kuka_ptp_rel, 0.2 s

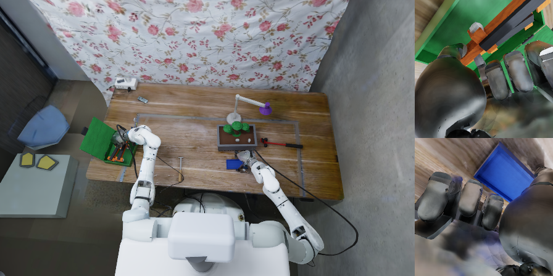R joints -66 -48 -17 -120 -50 -10 36, 454 -173 13, -3 37 -93, -100 -5 1, 71, tips 22 -119 250, 22 -204 249, 29 -143 144, 51 -139 138, 63 -148 117. L joints 31 14 8 -71 112 63 -72, 555 497 63, -5 3 -100, 6 100 3, 14, tips -40 157 226, -39 181 226, -14 157 133, 6 159 130, 24 168 117. Camera -83 -30 1392, 45 3 -89, 4 -100 -1

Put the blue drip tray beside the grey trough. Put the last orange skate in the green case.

R: GRIP(74.0)
L: PTP_REL {A1 0.09, A2 -0.66, A3 -0.85, A4 -0.11, A5 0.38, A6 -0.50, A7 0.34}
L: GRIP(0.0)
